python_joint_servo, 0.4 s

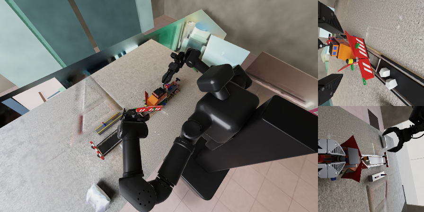R joints -29 -34 15 -110 -17 49 84, 442 -61 213, -8 88 -47, 99 1 -17, 15. L joints 89 76 98 -138 -116 -41 41, 351 263 219, 29 -66 -70, 92 40 0, 93. Camera -38 468 996, 38 -36 -85, -70 -71 -1
right.servo_j([-0.505, -0.596, 0.259, -1.917, -0.295, 0.861, 1.459])
right.gripper.move(0.015)
left.servo_j([1.551, 1.321, 1.709, -2.414, -2.028, -0.722, 0.723])
left.gripper.move(0.093)

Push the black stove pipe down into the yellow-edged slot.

right.servo_j([-0.489, -0.584, 0.274, -1.903, -0.282, 0.834, 1.444])
right.gripper.move(0.000)
